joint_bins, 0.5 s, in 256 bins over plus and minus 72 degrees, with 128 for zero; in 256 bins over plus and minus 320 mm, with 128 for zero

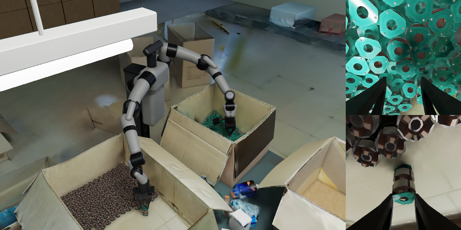R joints -38 71 -44 -46 -68 -42 -16, 379 -672 859, 20 -30 -93, 83 56 0, 26. L joints -75 17 -93 -56 -22 -27 -57, 541 120 851, 4 17 -98, -40 91 14, 42. Torso joints 640. Base. Camera 958 -1471 2072, -39 73 -56, 88 47 0

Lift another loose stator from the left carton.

128 128 128 128 128 129 129 135 130 128 128 129 126 128 130 92 128 128 128 128
